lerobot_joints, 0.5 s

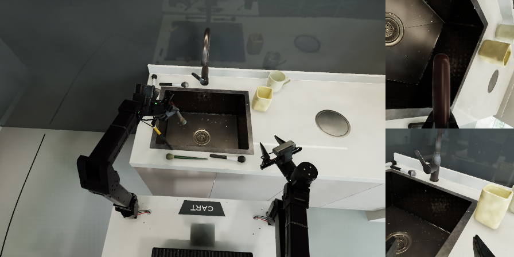R joints -18 24 11 10 -41 -13, 256 -260 156, 91 42 -5, 42 -89 18, 66. L joints -11 89 78 -38 34 -58, 381 130 177, 43 -65 -63, 36 -51 78, 11. Camera -143 34 912, 51 2 -86, 4 -100 0
{"right_j1.pos": -17.7, "right_j2.pos": 23.8, "right_j3.pos": 11.4, "right_j4.pos": 10.2, "right_j5.pos": -40.8, "right_j6.pos": -13.2, "right_grip.pos": 76, "left_j1.pos": -10.7, "left_j2.pos": 88.7, "left_j3.pos": 78.1, "left_j4.pos": -37.9, "left_j5.pos": 33.8, "left_j6.pos": -58.0, "left_grip.pos": 13}

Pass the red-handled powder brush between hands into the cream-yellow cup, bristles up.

{"right_j1.pos": -9.1, "right_j2.pos": 55.1, "right_j3.pos": 32.5, "right_j4.pos": 19.6, "right_j5.pos": -70.0, "right_j6.pos": -48.5, "right_grip.pos": 75, "left_j1.pos": -26.4, "left_j2.pos": 96.6, "left_j3.pos": 74.2, "left_j4.pos": -3.2, "left_j5.pos": 53.8, "left_j6.pos": -101.7, "left_grip.pos": 0}
